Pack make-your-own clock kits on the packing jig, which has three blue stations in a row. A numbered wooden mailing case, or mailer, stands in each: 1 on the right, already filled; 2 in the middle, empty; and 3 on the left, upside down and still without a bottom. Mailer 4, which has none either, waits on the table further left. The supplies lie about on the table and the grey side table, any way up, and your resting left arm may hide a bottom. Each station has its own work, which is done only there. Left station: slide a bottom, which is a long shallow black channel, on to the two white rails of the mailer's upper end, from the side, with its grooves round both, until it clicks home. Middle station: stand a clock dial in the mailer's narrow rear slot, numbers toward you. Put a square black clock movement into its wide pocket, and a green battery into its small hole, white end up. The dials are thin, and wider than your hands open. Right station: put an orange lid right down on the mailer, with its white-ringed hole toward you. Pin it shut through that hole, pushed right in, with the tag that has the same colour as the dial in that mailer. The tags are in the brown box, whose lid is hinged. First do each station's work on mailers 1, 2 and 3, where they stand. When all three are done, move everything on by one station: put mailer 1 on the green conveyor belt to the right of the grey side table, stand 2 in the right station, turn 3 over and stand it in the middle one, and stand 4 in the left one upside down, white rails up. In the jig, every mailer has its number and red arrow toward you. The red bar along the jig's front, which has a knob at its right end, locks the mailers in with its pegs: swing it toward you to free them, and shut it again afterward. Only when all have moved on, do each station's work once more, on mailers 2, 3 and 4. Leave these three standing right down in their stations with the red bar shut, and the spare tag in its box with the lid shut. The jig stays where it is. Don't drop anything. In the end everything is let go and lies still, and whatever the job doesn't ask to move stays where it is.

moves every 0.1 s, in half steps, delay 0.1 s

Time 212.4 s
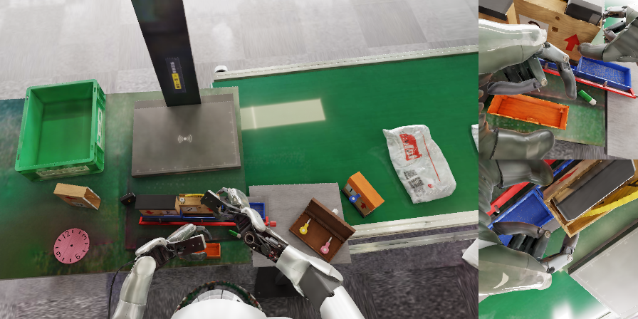C564 R477791344430571501502501600039e554760274 L469785306574561470468493406037e412771232

R498496502
R498496502
R498496502
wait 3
R510498503e510500503
R539498508502498502490e539498508
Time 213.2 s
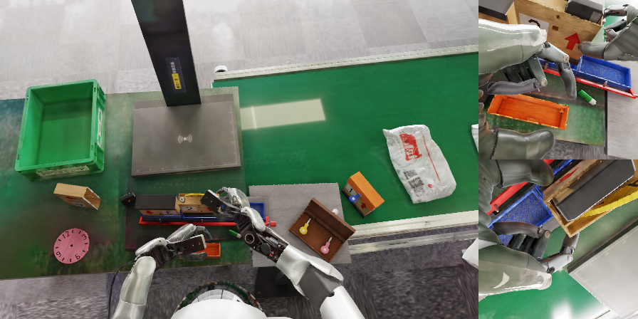C564 R477790344430571501502500600039e556760275 L469785306574561470468493406037e412771232

R576500515506500501490e576496513
R613504517506500499490e606488514
R630504511e624480510
R639504502e627472503
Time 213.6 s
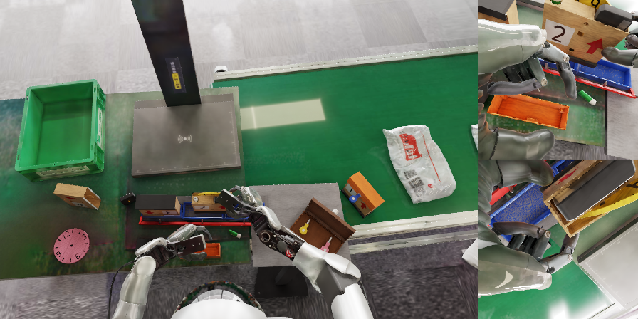C564 R492790345428570501500498600039e570759276 L469785306574561470468493406037e412771232

R630506493498504496490e616468495
R610506489496504496490e594468491
R572502494e559478491
R534500498e526490495
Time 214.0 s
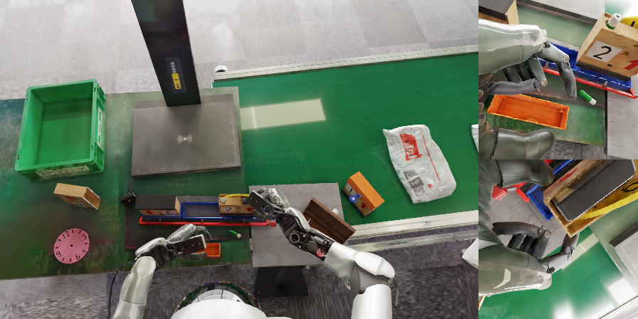C564 R516791344429571501501500600039e590753276 L469785306574561470468493406037e412771232

R508500499
hold
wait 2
R501496506485500492490
R501494512470502485490
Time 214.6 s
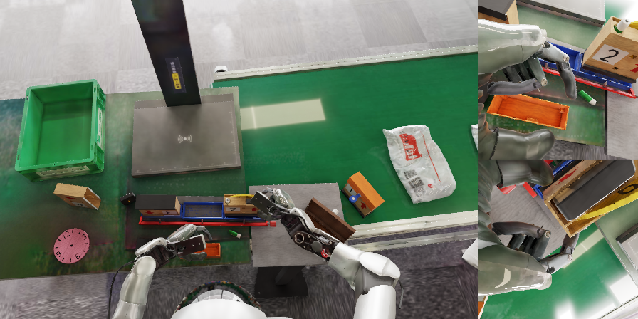C564 R517792343431572498502505600039e592752276 L469785306574561470468493406037e412771232

R498494518477502491490
R498504516488500497490e480510500
R501510508492500501490e485520490
R494512497
